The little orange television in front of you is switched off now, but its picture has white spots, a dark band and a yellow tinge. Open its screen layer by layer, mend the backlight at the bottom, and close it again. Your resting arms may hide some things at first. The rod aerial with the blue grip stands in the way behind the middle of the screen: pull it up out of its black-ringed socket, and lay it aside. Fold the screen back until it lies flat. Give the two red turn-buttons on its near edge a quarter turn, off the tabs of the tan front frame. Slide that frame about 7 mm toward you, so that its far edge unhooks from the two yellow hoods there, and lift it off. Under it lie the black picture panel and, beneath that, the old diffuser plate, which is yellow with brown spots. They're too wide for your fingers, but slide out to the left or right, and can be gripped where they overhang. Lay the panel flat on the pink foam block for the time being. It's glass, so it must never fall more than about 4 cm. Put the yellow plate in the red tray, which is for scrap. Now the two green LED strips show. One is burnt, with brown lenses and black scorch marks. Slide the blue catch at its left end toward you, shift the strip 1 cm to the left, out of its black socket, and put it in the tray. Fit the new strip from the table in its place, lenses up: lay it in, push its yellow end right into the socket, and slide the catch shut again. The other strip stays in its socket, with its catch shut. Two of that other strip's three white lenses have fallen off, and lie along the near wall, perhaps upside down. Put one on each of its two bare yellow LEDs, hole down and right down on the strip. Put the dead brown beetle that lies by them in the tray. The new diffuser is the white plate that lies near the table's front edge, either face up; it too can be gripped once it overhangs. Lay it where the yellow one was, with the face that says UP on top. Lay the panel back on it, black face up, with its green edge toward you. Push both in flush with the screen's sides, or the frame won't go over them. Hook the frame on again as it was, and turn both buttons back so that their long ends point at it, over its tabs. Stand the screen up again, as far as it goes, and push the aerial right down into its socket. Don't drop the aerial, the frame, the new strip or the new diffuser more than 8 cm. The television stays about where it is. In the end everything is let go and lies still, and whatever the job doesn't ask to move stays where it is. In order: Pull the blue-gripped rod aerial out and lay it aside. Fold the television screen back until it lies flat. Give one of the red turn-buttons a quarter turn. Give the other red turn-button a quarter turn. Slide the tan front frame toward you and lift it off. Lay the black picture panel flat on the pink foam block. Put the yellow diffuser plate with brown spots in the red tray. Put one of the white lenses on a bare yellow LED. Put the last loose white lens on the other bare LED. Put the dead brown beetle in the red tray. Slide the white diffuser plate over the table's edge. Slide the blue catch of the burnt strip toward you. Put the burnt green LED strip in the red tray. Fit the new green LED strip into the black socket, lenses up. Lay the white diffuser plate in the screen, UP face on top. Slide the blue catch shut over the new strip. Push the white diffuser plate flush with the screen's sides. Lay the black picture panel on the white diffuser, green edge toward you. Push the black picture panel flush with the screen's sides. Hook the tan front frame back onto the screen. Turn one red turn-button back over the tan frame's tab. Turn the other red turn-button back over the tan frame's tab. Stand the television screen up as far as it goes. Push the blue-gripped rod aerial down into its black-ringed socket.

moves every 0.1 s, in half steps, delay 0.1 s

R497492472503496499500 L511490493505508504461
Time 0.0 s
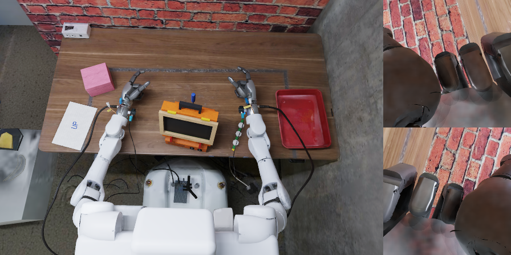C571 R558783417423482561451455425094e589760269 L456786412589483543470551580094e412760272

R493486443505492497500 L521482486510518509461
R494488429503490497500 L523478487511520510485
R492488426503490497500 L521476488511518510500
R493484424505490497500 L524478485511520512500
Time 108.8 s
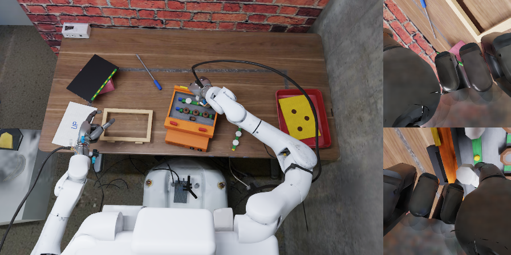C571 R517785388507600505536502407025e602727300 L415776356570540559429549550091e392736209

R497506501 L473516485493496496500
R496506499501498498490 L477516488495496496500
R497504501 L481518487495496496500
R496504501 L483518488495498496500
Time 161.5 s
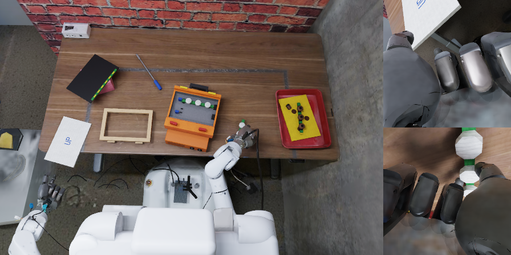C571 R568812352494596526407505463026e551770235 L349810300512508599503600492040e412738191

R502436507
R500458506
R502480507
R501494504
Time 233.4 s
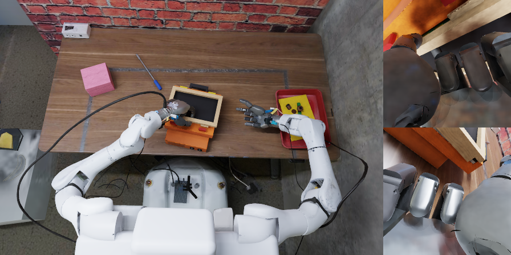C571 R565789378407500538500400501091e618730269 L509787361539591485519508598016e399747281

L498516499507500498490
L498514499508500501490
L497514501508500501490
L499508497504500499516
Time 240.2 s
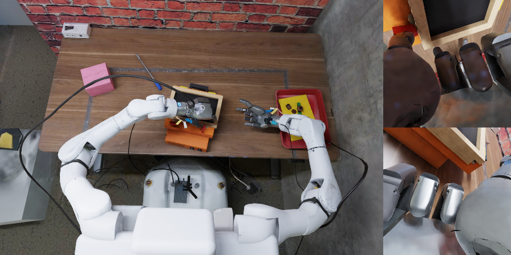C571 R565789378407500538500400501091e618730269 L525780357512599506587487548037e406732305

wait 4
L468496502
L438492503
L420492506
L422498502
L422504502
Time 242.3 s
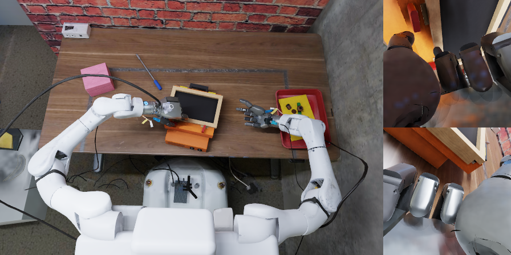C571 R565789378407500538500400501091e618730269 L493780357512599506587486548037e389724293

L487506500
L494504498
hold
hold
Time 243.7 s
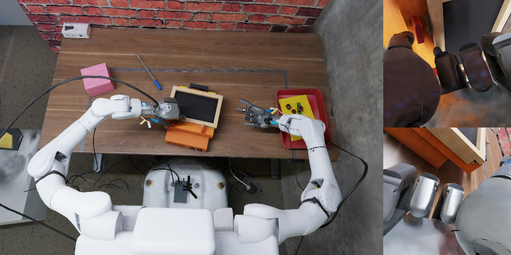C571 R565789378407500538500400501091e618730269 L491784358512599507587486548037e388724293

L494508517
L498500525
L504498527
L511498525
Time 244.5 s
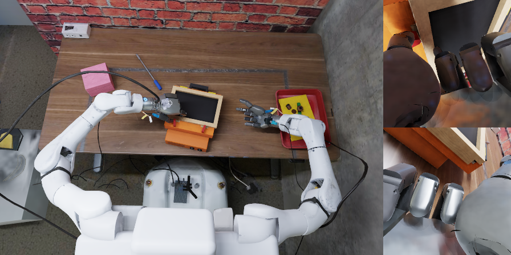C571 R565789378407500538500400501091e618730269 L492786364512599506587486548037e392725297

L492454498
L493464502
L496484505
hold
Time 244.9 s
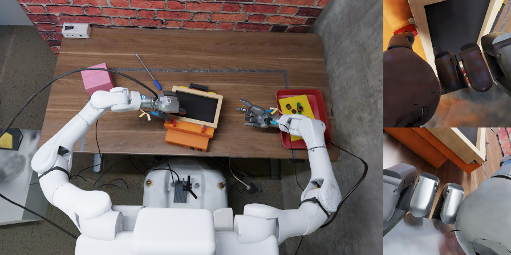C571 R565789378407500538500400501091e618731269 L491780364512599506587486548037e391723297

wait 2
R487510502 L483486520505500504495
R471518505502502501500 L464474539508498507495
R460520508 L453466554510494509500
R456522505 L453474560510494509500
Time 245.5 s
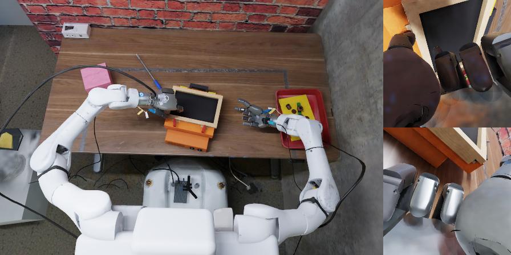C571 R562791379408501539499400500091e617732269 L487777368509599509587488548035e391722298

R458522505 L455482561510496509500
R458518507 L457486562510496509500
R460514508 L463494562510496509500
R460510508 L464506564511496510500
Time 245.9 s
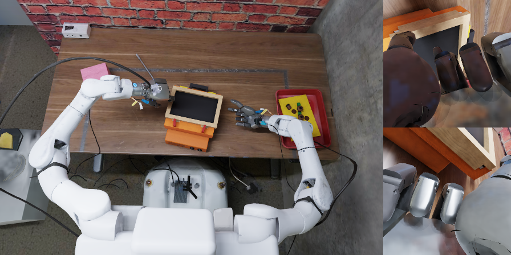C571 R555795380408500539500400501091e614736270 L477775379501599516586491550035e392718301

R460508508 L468512561510496508500
R459502510 L475520559508496507500
R459498510 L476530560510496509500
R460496508 L480532555508496509500
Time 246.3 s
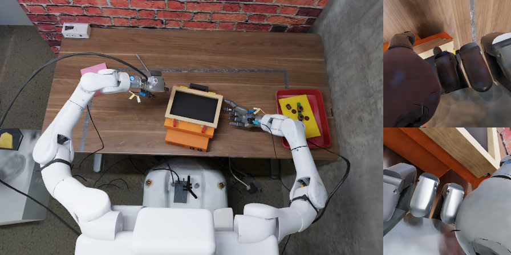C571 R548797382408501539499400501091e612740272 L470778392493597524585493552035e395718305

R466498508499500502492 L485536552508496509500
R470500507499500502492 L488540557508496509500
R474498508 L491542554508496507500
R485500506500500500482 L495544553508496507500
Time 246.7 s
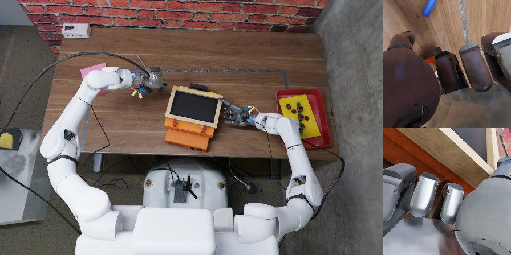C571 R542797383408500539500400501086e609741273 L466786403486595529584496553035e400719309

R494500504500500500481 L497548554508496509500
R499500502500500500493 L500548552508496509500
R501502503 L502546553508496509500
L504546554508496509500
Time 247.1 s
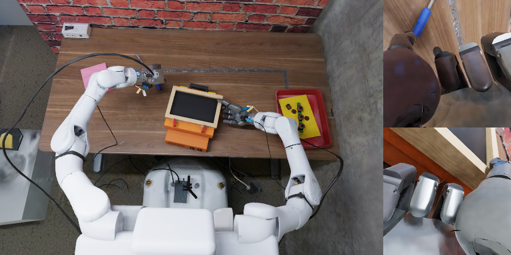C571 R541797384408501539500400501065e609742274 L464796414479591535583498556035e407720313

R501502503 L505546554508496509500
R500480494515500499500 L507526532505498504500
R498460487529500495500 L505508510
R495454477534500492500
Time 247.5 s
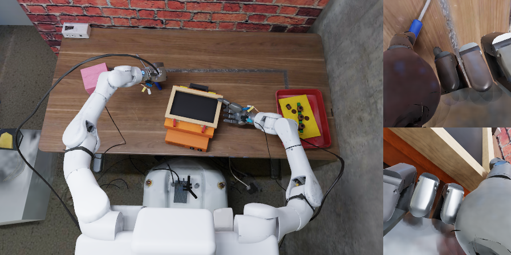C571 R542795384408499539498400494065e610742271 L465802422474589538582500557035e415721317

R492442479536500493500
R492440474537498495500
R491442470537498495500
R490446467535498495500
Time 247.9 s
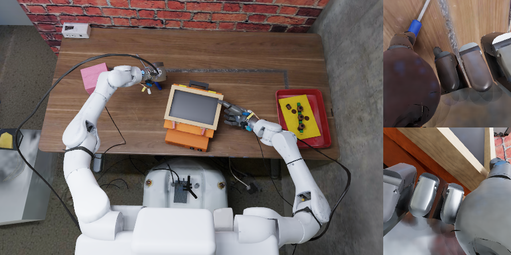C571 R541785379408495539491406467065e615741256 L464802422474589538582499557035e415720317

R488448465535498495500
R489452463535500495500
R488456458535500495500
R487458456535498495500
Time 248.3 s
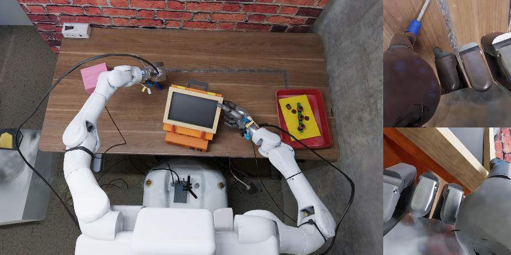C571 R540776373408491537486418445065e616740245 L465802422474589538582499557035e415720317

R488462454535498495500
R486466451535500495500
R485468449535500495500
R486472447535500495500
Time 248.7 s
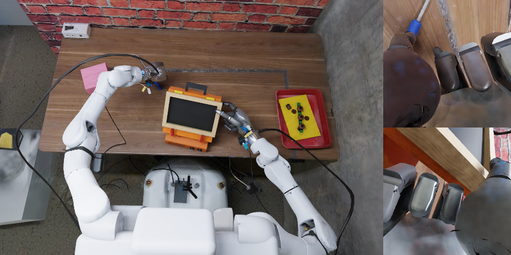C571 R538769365407487534482436426065e615741234 L465802422474589538582499557035e415720317

R486476447535498495500
R484480444533498494500
R485484449531500495500
R489490463520500498500
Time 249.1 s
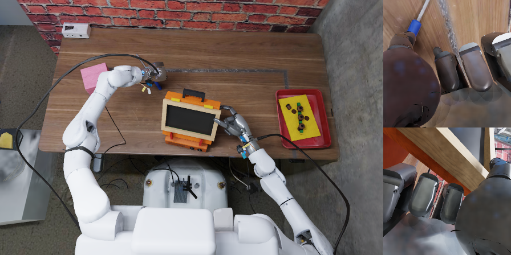C571 R536765357406485531479454414065e612742227 L465802422474589538582499557035e415720317

R491494470515500499500
R491494470518498497500
R492496474515498499500
R492498479511500499500
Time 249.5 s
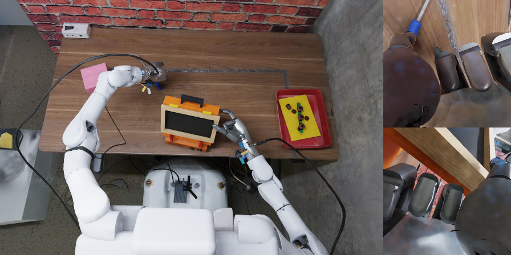C571 R535764351406483529478466409065e609744223 L465802422474589538582499557035e415720317

R492498479511500499500
R492498480509498499500
R494498481509498499500
R492498480511500499500
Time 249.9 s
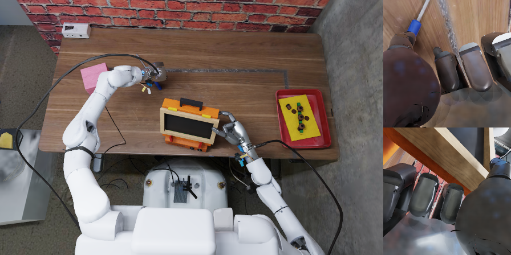C571 R534763348405483528478473406065e607746222 L465802422474589538582499557035e415720317

R492498480511500499500
R494500487
R496500492
R496500494
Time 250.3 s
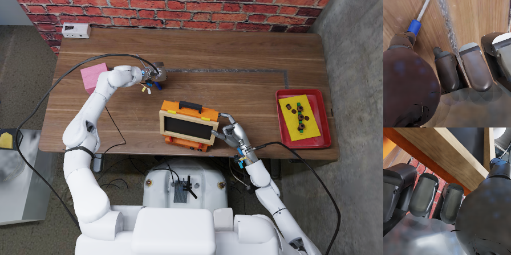C571 R534763346405482527477478405065e606747221 L465802422474589538582499557035e415720317

R496500494
R496500494
R495500496
R495500496
R495500496
R496500494
R495500496
R497500497
R497500497
R497500497
R497500497
R497500497
R497500497
R497500497
R497500497
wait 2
R495502503496498499519 L500520500
R494506506494498500519 L499538502498498499500
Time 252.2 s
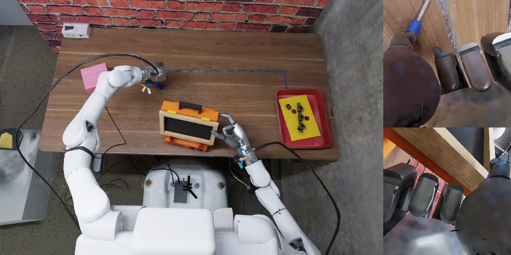C571 R533763346405482526478478405073e606747221 L465803423474589539582499557035e416721317

R496506511494500500510 L498552499
R501506515494502500500 L496554499
R531500508 L497546497
R564498498 L497540497
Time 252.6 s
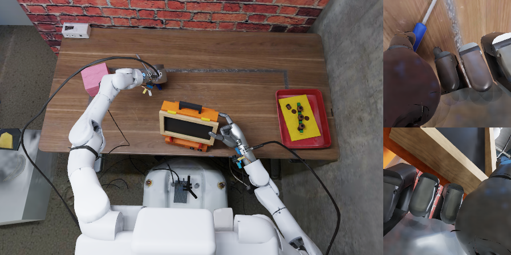C571 R532764346405483525480474406081e607746221 L464811423474589538582499558035e420722318

R582504501497500497500 L499530497
R580506505492496493500 L499524497
R560502528488488486500 L501518498
R538502544483480482500 L501518498
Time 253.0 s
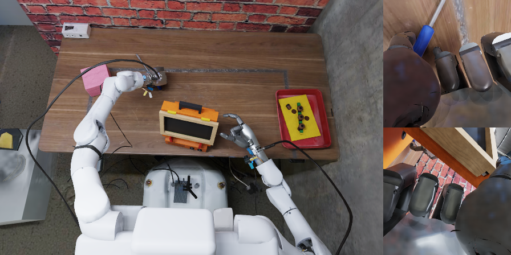C571 R544765345403488520485470406081e613739224 L464816423474589538582499558035e423723319

R524496556482476479500 L501514498497500501466
R518492561484476478500 L499508497497500501466
R518490562484476478500 L501502498500500500488
R518490562483478480500 L499504497500500500488
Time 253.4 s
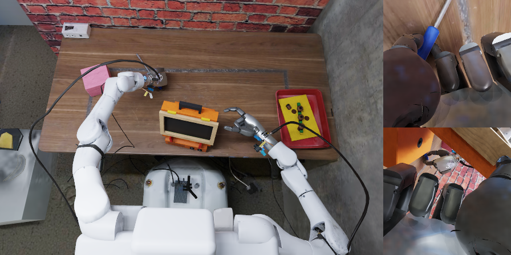C571 R546766353400502503496459409081e621731236 L464818423474589537582500558014e425723320

R516490562483478480500 L499504497500500500488
R513490563483476480500 L499504497
R514486566483476480500e489506599 L499504497
R514482568485476481500e481514605 L499504497
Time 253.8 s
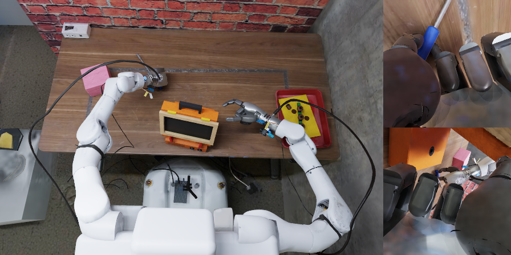C571 R548768362404517480508444417082e622727257 L464818423474589537582500558014e425723319

R511478571485478482500 L499498497
R510480573485478482500 L497492497
R506480552493488489500 L499486497
R502480532 L498482499
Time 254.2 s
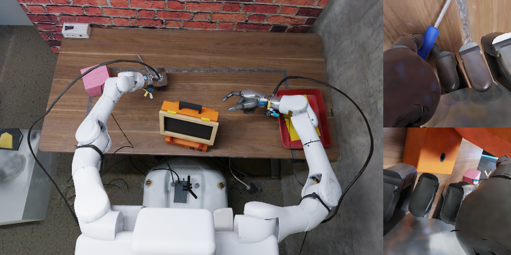C571 R549767370410524463513435425082e618728273 L464817423474589537582500558014e424723319

R505490512 L498476499
R504496508 L498472499
R503494509 L499472502
R503494509 L499482502
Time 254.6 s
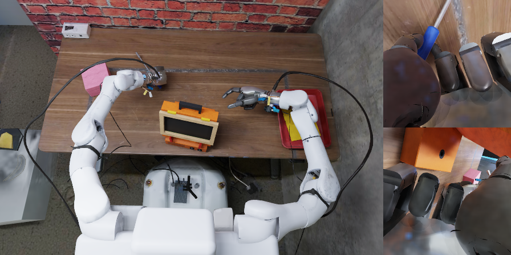C571 R549766372411525463513435425082e617728277 L464813423474589537582500558014e421722319

R504496508 L497486501
R504496508 L498484499
R504496508 L498482499
R504496508 L499480502
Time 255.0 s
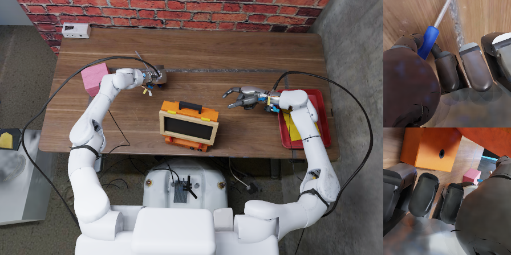C571 R549766372411525463513435425082e617728277 L464810423474589537582500558014e420722318

R504496508 L497482501
R502496507 L499486502
R503496505 L500492500
R501496503
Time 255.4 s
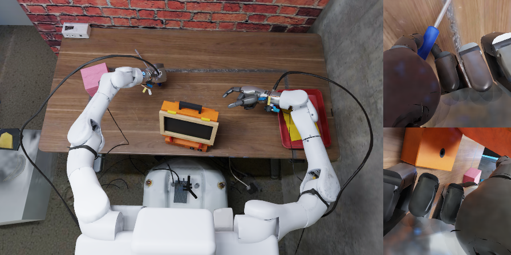C571 R550766373410525463513435425082e617727277 L464807423474589537582500558014e418721318

R501496503
R499496502
R499496502
R501496503
R499496502
R499496502
R499496502
R499496502
R501496503
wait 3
L508460482489498490490
L516418463477496480490
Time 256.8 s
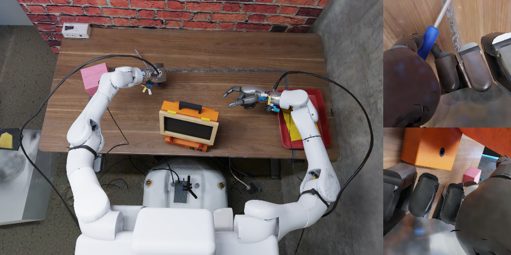C571 R550765373410525464513435425082e617727277 L465806420476591533581501558014e417719319

L517386468478496476490
L516380471478494476490
L516386465476494477490
L516388465476494477490
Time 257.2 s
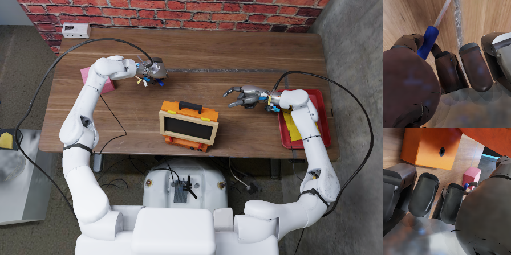C571 R550765373410524464513435425082e617727277 L470787412490598517580498561014e414714319

L513390466478494476490
L513394466478494476490
L512398464476494477490
L512398462475494479490
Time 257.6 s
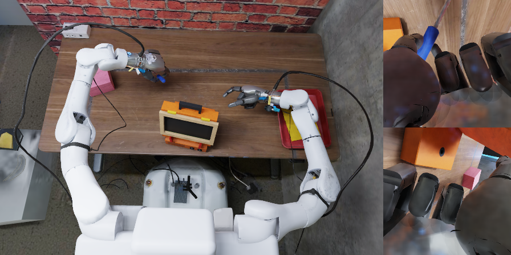C571 R550765373410524464513435425082e617727277 L474765403508600499577495564014e413710320

L514404463475494479490
L517410461474494477490e477486493
L526426460474496477490e477494488
L526444458473496481490
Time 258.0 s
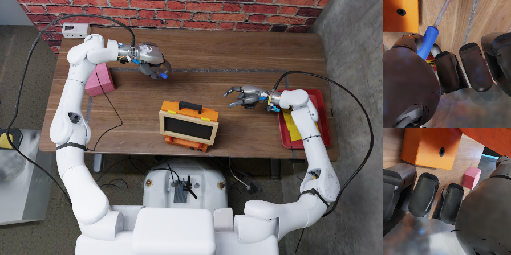C571 R550765373410524464513435425082e617727277 L479744395527594481573493568014e410708319

L537460457471496478490
L543472459471494478490
L548488461469494477490
L555496461470496476490
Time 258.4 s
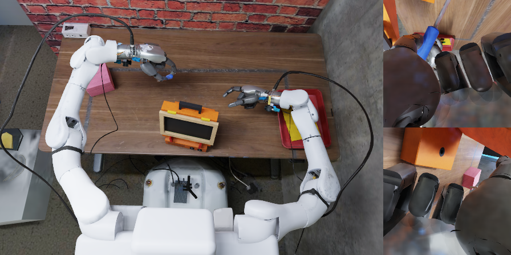C571 R550765373410524464513435425082e617727277 L488734386545581462569495572014e406712315

L560512463471496474490
L562520463471496474490
L562524465472496476490
L556522470475496481490
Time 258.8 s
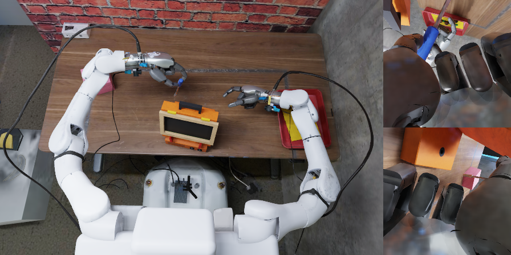C571 R550765373410524464513435425082e617727277 L500735380560562450566497575014e405720312

L544520474480498485490
L534520480485498487490
L530518485489498490490
L526516485490498492490
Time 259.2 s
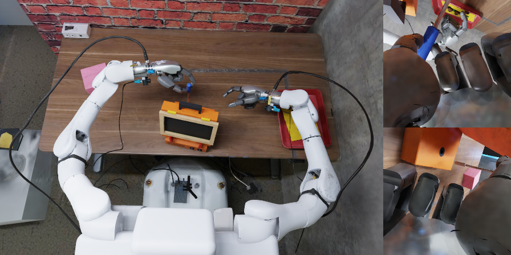C571 R550765373410524464513435425082e617727277 L506738376566552445565499576014e406726310

L521512488492500493490
L515510492494500494490
L509514497
L504516499
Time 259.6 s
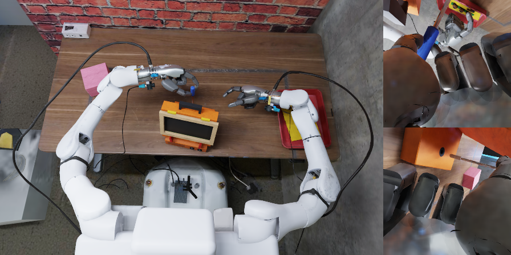C571 R550765373410524464513435425082e617727277 L510740374568546443564500577014e407728308

L503518499
L504518501
L504512501
L502506501
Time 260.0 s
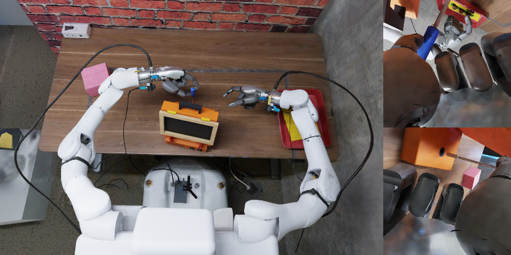C571 R550765373410524464513435425082e617727277 L510743374568546443564500577014e408730308

hold
hold
L502506501
L501508498
L501512496
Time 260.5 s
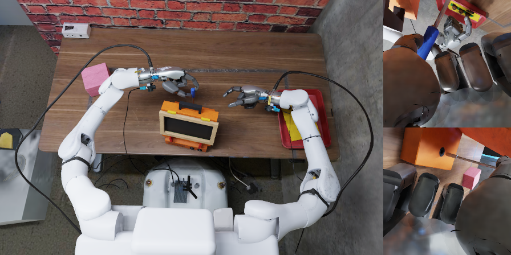C571 R550765373410524464513435425082e617727277 L510743374568546443564500577014e408730308

L501512498
L501514498
L502516501
L502514501
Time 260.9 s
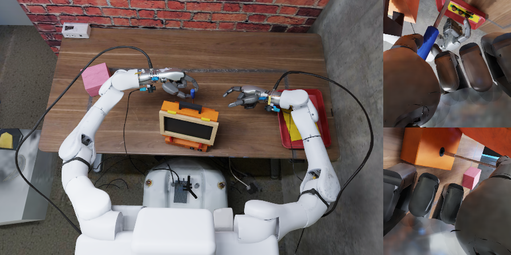C571 R550765373410524464513435425082e617727277 L510745374568546443564500577014e409731308

L502514501
L503514499
L503512499
L502514501
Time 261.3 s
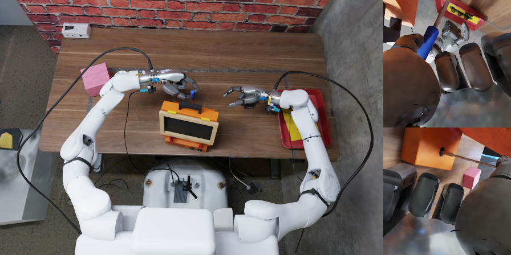C571 R550765373410524464513435425082e617727277 L510748374568546443564500577014e410731308

L502516501
L503514499
L501518498
L501522498
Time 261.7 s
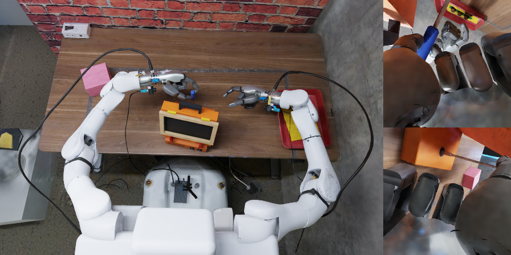C571 R550765373410524464513435425082e617727277 L510749374569546443564499577014e410732308

L502514501
L503514499
L503516499
L503514499
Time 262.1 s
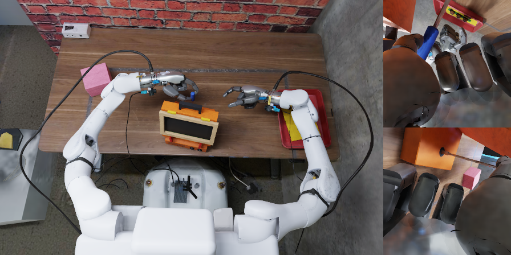C571 R550765373410524464513435425082e617727277 L510752374568546443564500577014e411733308

L503514499
L503516499
L502514501
L502508501
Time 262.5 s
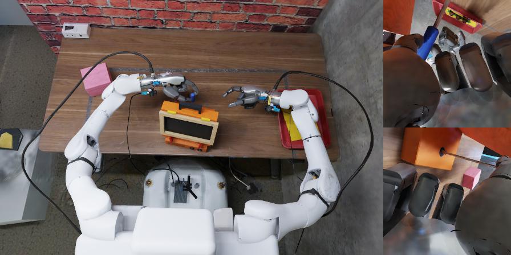C571 R550765373410524464513435425082e617727277 L510754374569546443564499577014e412733308

L501506498
L501506498
L501506498
L501506498
L501506498
L501506498
L501506498
L500504500
L500504500
L501504498
L501504498
L500504500
L500506500
L500504500
L500504500
L500504500
L500504500
L500504500
L500504500
L500504500
L500504500
L501504498499500502526
L499504497499500502526
